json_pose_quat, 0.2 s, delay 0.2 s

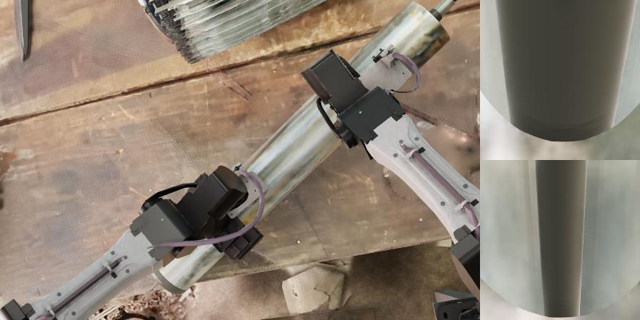R 407 -237 124, 45 -4 -89, -76 -54 -36, 92. L 254 12 82, 17 -20 -97, -84 -54 -3, 92. Camera 108 -207 1162, 21 17 -96, -17 -96 -21
{"right": {"position": [0.407, -0.237, 0.124], "rotation": [0.092, -0.850, 0.473, -0.213], "gripper": 0.092}, "left": {"position": [0.254, 0.012, 0.082], "rotation": [0.048, 0.870, -0.475, 0.123], "gripper": 0.092}}

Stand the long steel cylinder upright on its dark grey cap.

{"right": {"position": [0.416, -0.240, 0.172], "rotation": [0.117, -0.834, 0.467, -0.268], "gripper": 0.074}, "left": {"position": [0.266, 0.010, 0.113], "rotation": [0.030, 0.860, -0.477, 0.181], "gripper": 0.074}}
